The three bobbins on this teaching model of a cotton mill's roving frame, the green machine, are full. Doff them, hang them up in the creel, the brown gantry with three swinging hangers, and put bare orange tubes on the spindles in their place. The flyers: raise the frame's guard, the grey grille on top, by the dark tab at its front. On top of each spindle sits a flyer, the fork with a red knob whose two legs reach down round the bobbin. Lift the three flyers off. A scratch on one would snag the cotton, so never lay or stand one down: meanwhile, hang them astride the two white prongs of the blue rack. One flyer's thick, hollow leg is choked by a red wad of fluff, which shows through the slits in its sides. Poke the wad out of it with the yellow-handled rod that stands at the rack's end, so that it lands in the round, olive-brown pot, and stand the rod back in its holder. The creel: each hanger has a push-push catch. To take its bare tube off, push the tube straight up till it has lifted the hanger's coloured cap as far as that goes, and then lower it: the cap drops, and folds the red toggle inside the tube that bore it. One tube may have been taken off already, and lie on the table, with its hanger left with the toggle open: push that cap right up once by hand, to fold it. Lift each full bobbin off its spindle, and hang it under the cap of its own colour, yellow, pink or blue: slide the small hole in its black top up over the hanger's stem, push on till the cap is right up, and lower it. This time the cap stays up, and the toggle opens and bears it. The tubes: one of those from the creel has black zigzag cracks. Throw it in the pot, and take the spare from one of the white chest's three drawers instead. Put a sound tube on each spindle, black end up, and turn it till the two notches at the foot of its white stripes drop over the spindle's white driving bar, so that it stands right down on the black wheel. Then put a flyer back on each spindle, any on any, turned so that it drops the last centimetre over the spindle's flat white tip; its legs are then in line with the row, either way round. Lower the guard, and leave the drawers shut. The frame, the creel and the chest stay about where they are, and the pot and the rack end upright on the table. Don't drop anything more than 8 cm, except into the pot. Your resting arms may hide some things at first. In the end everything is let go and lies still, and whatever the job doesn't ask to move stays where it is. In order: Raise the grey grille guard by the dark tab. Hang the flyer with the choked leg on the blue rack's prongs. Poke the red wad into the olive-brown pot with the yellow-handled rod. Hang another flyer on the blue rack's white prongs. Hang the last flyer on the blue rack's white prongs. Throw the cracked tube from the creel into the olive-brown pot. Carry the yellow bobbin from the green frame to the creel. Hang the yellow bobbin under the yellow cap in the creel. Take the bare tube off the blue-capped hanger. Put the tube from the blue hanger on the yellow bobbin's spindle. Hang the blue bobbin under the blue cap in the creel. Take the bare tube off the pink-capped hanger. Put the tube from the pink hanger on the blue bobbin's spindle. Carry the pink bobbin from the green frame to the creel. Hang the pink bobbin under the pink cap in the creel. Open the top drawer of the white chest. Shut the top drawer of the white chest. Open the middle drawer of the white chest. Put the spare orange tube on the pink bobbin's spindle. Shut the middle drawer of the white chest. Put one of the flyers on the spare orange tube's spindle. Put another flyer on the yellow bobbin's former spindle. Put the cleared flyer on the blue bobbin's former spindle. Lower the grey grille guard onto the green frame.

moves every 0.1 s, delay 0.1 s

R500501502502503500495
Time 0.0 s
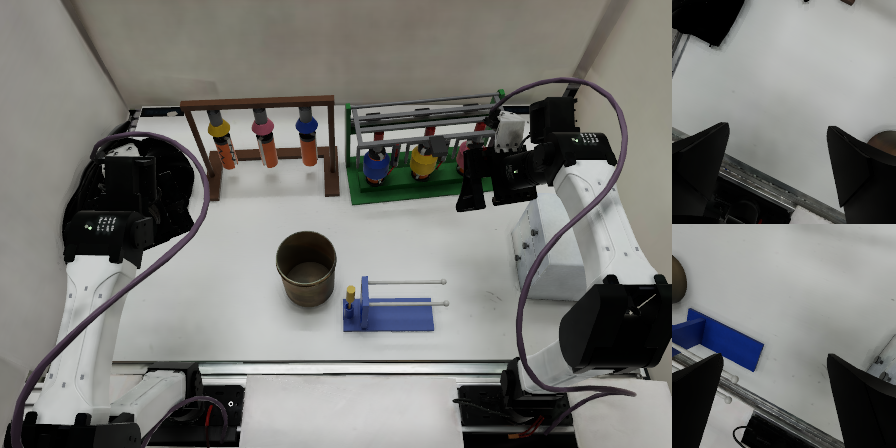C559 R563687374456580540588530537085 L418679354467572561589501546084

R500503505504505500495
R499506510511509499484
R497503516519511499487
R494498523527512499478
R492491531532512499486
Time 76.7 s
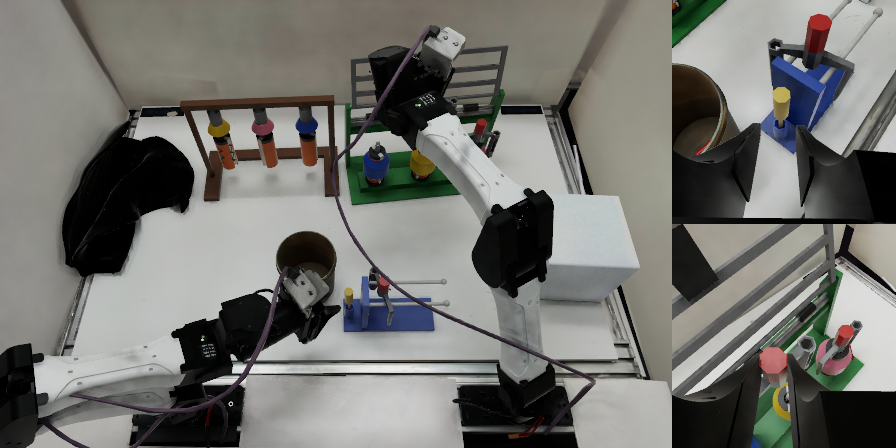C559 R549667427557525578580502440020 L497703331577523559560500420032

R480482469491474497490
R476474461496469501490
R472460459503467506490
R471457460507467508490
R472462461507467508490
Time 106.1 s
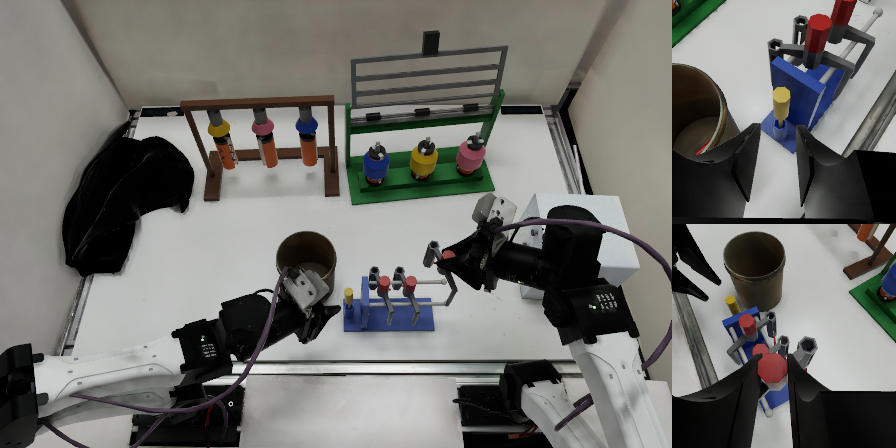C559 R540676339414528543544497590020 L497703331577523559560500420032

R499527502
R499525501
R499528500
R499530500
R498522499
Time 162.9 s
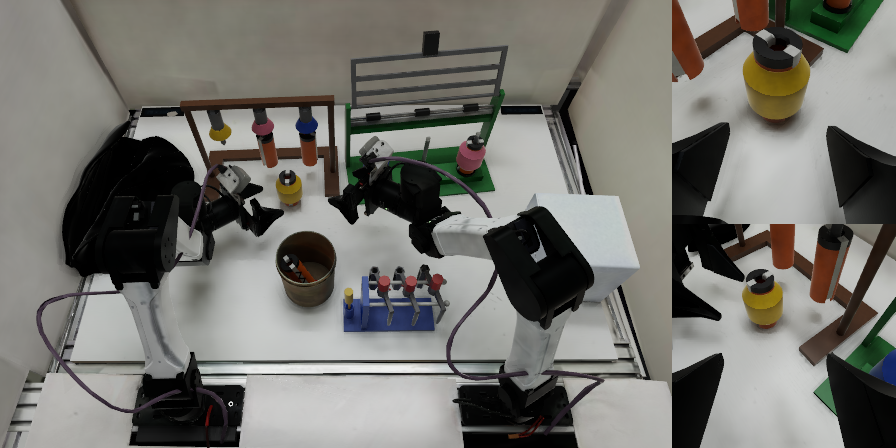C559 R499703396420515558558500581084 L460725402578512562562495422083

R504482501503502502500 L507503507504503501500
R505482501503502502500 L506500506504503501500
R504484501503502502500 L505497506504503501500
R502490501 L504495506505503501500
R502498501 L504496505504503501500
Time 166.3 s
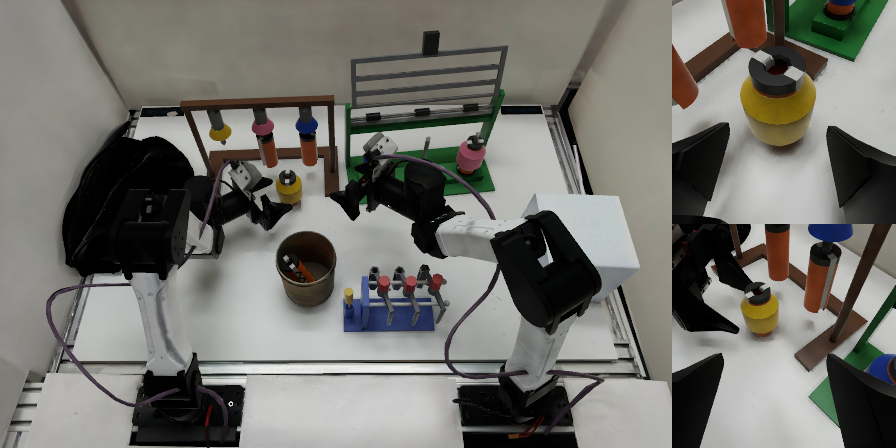C559 R500699396420511560560499580084 L467725408580509559559502420083

L509505510498497499500
L507505509497498499500
L508503507
L506500507
L506502506
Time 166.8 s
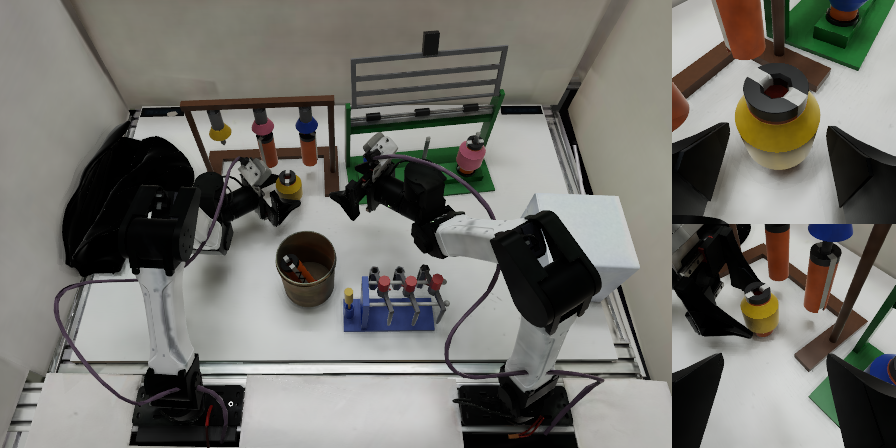C559 R500699396420511560560499580084 L470726411580509559560502420083

L507504505497499499500
L507505504497499500500
L506505502497499500500
L503504501497499500500
L501503501497499500500
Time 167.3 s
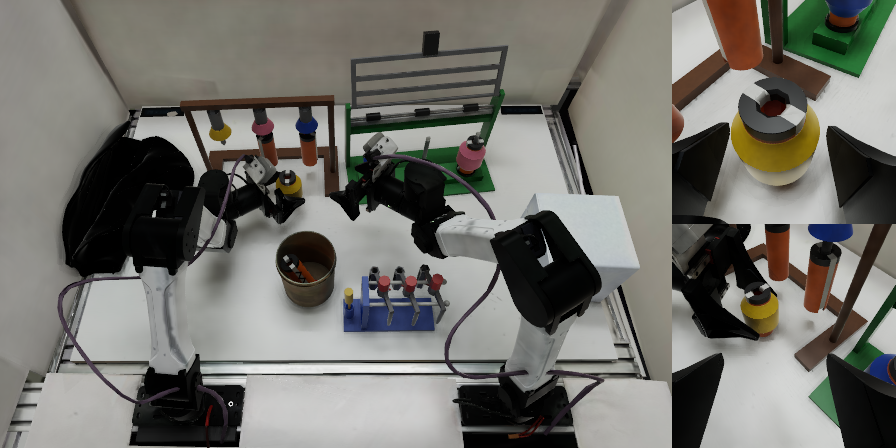C559 R500699396420511560560499580084 L472726412580509559559502419083

L500503501497499499500
L500503501497499500500
L500503501
L500503501498499500460
L500502501498499499460
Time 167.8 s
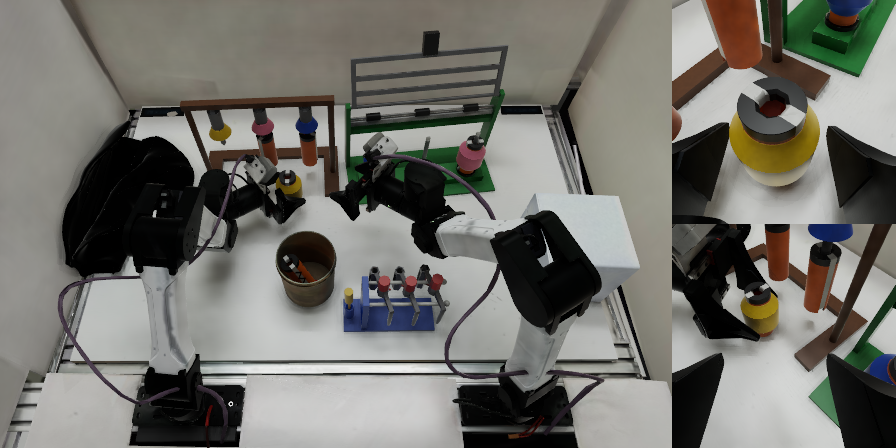C559 R500699396420511560560499580084 L472727412580510559559501420073

L500501500499499499460
L500501500499500500460
L500501500500500500460
L501501500500500500460
hold
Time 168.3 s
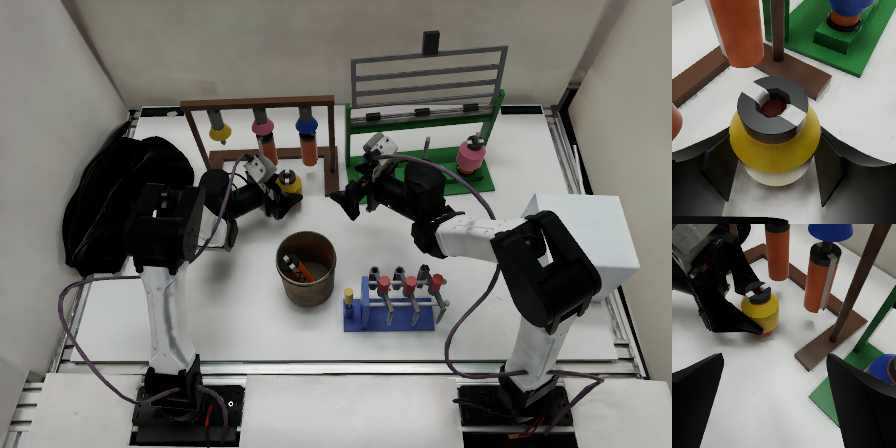C559 R500699396420511560560499580084 L472727412580510560560500420060

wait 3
L500495500
L499489500
L496477501499497500490
L494465502499494500490
L483458499499486499490
L474452495502480498490
L467461492503475498490
L462473494503471498490
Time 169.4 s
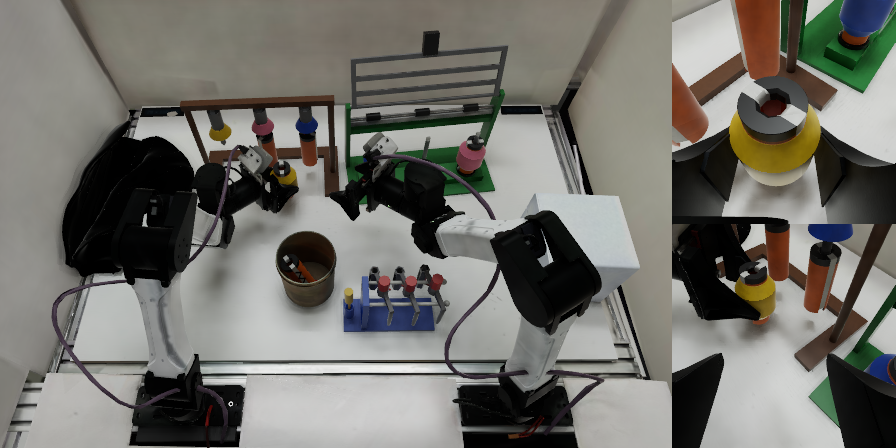C559 R500699396420511560560499580084 L467717411568512572573497431060

L461482499504469498490
L460484503506468499490
L463481503508469500490
L465475502509469500490
L465472499510470500490
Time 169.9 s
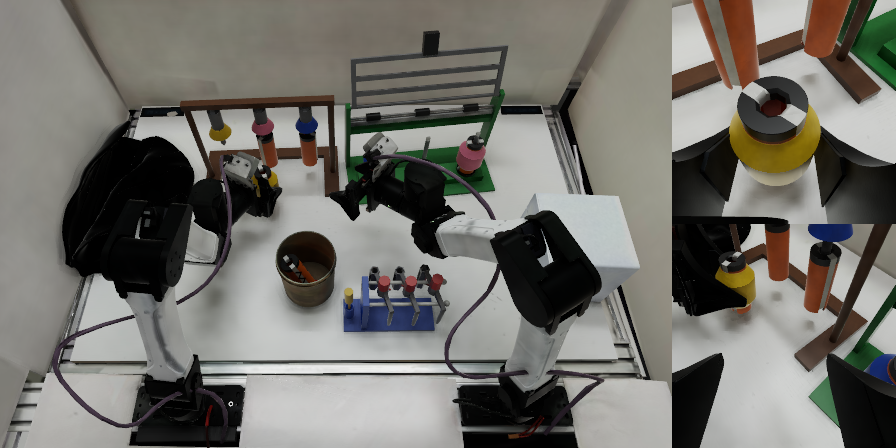C559 R500699396420511560560499580084 L457721411543516589590496457060

L464470498510470500490
L461473498509470500490
L460476498509471500490
L460481501508473500490
L460486503507474500490
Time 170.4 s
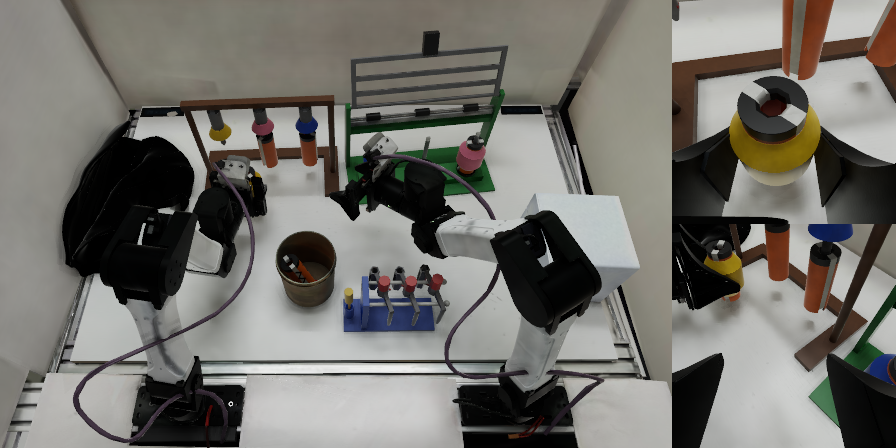C559 R500699396420511560560499580084 L446720411512515598599500488060

L464492507507478500490
L467499511506482500490
L474502519505487500490
L479497527506490499490
L484487534508494499490
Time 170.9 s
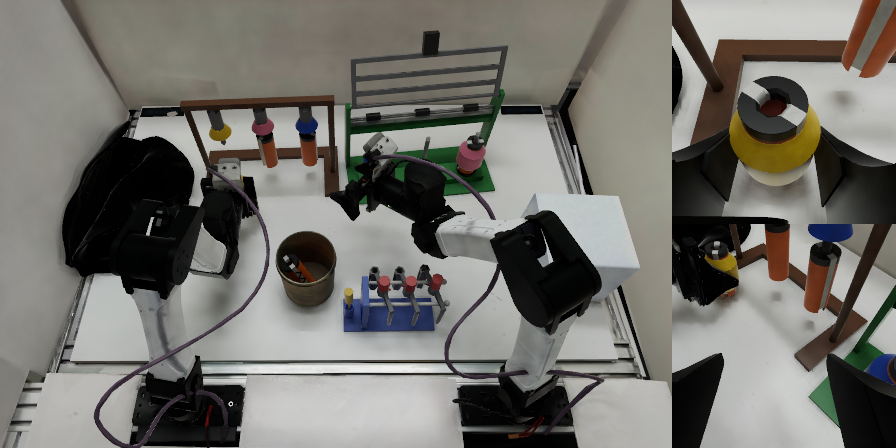C559 R500699396420511560560499580084 L438726414493517598600502506060

L486484534508496499490
L488485526507497499490
L489488521505498500490
L491491517503499500490
L490491517503499500490
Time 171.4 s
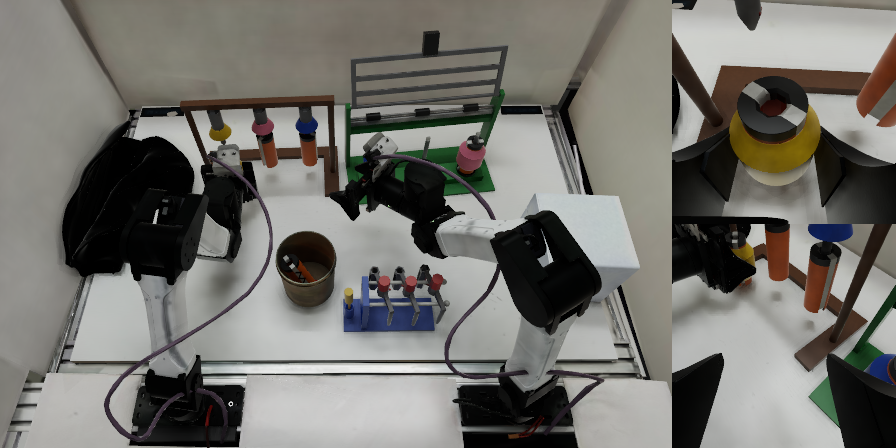C559 R500699396420511560560499580084 L436725424491512599600501509060

L490491515503499500490
L491492513503499500490
L491492512
L492491512503499500490
L491490513503499500490
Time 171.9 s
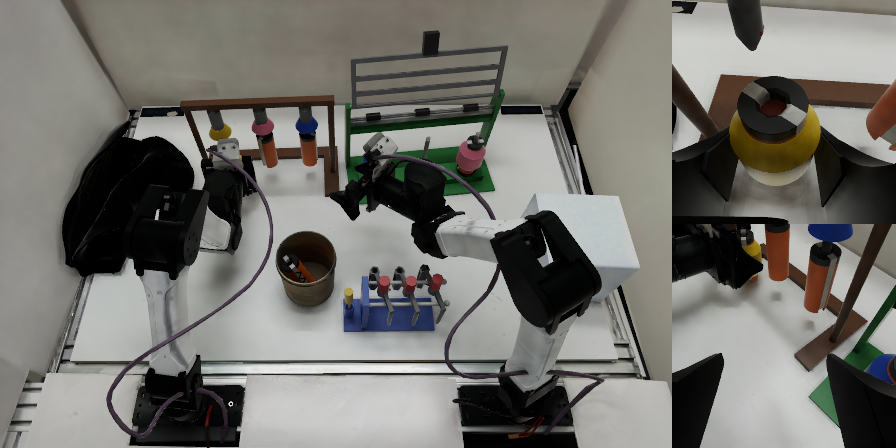C559 R500699396420511560560499580084 L435726428489513599599501511060

L491489511503499500490
L492489508503499500490
L492490505503499500490
L493490504503500500490
L493489504504500500490
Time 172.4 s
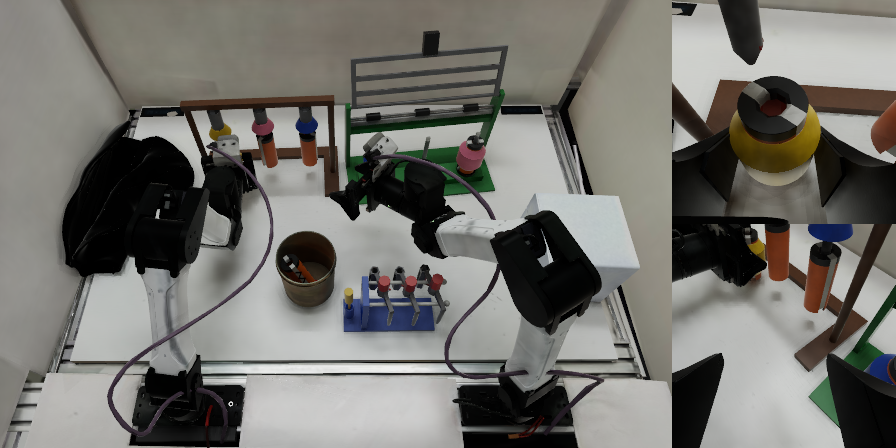C559 R500699396420511560560499580084 L435726430489513599599501511060

L493488504504500500490
L494488504504500500490
L497489503504500500490
L500490502503501500490
L502491502503501500490
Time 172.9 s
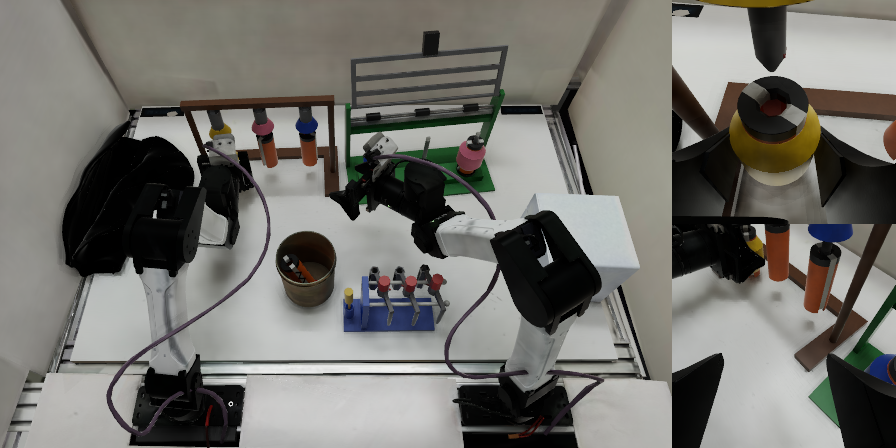C559 R500699396420511560560499580084 L432726431488512599599500512060

L501492501
L500493501
L500494501
L500495500
L500496500
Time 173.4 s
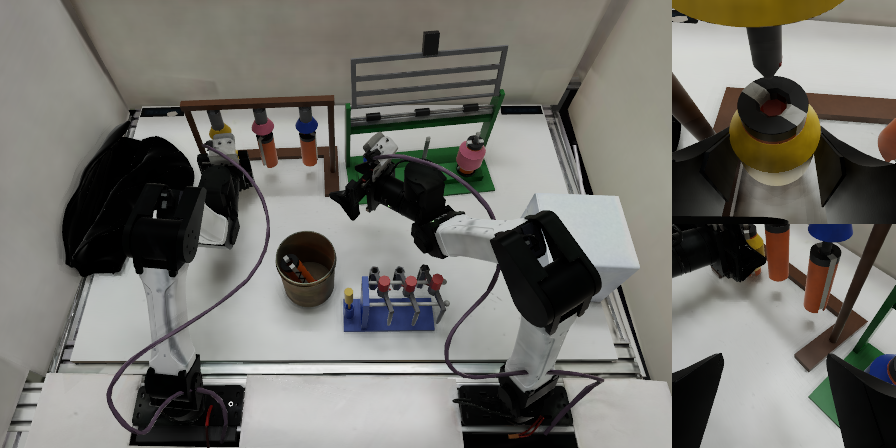C559 R500699396420511560560499580084 L433725431489510599599500511060

L500497500
L500497500
L500497500
L500497500
L500497500
L500497500
L500497500
L500497500
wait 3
L500502500
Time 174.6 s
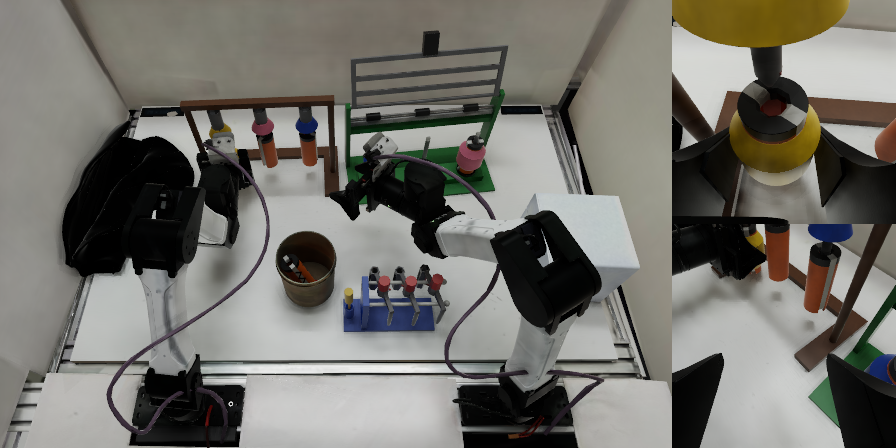C559 R500699396420511560560499580084 L433723431489509599599500511060

L500502500
L499498500
L499494500500499501490
L499490500
L499487500
L499487499
L499488499
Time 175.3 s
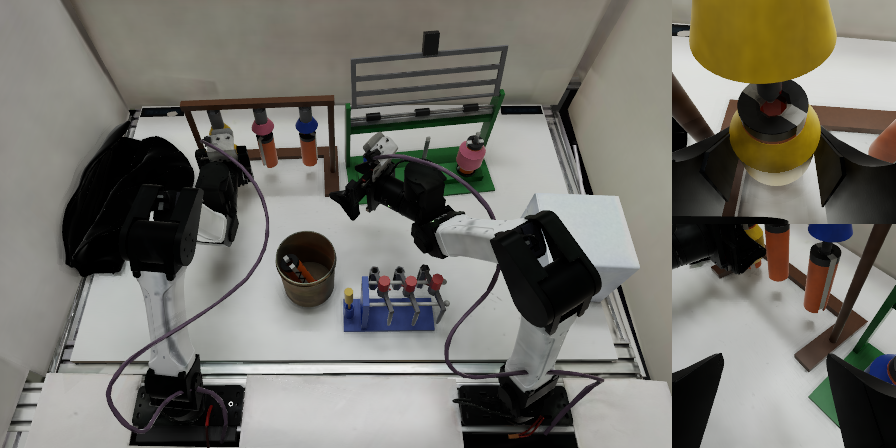C559 R500699396420511560560499580084 L433718431489507599599500511060

L499488499
L499488499497500500490
L500486499497500500490
L500486499497500500490
L499486499497500500490
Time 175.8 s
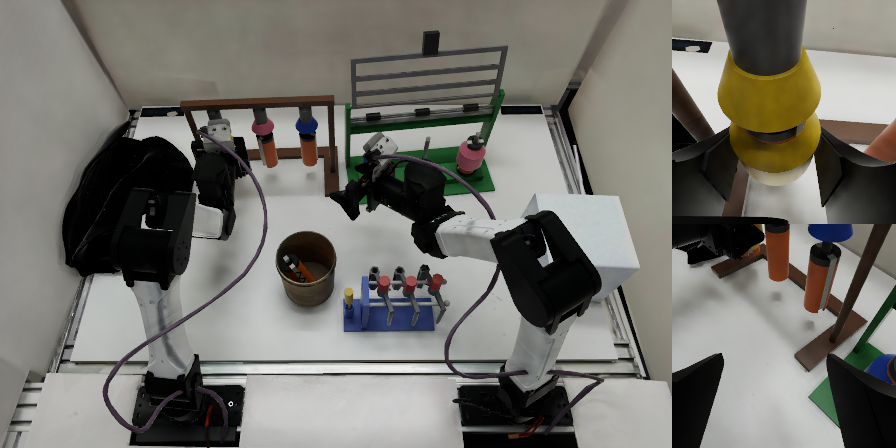C559 R500699396420511560560499580084 L433711431489506599599500511060

L499488499496500500490
L499487501497500500490
L499481502
L499478503
L499477503
